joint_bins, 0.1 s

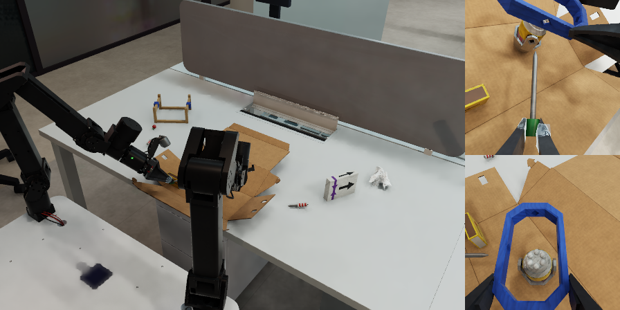R joints 24 92 41 15 -25 -17, 345 -65 93, 48 69 -53, 82 -58 -1, 60. L joints -37 83 29 16 16 -22, 261 47 75, 43 -68 -59, -50 -73 47, 11. Camera -411 -663 833, 67 48 -57, 58 -81 0

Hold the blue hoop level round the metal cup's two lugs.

126 131 128 130 123 132 144 128 128 128 128 128 128 0
